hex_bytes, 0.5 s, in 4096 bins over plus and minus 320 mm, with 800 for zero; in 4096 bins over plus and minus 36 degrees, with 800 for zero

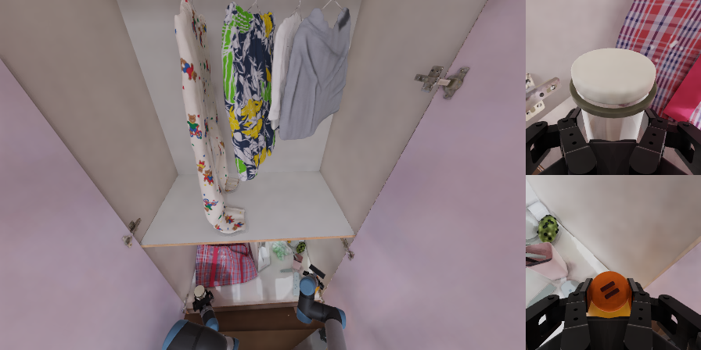R 342 1184 486, 40 80 45, 75 0 -67, 38. L -430 1429 477, -53 42 74, 81 0 58, 61. Camera 1463, 1 60 80, 100 -1 0

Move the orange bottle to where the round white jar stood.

7FD7FD80080580680014880080080080D7FD806000
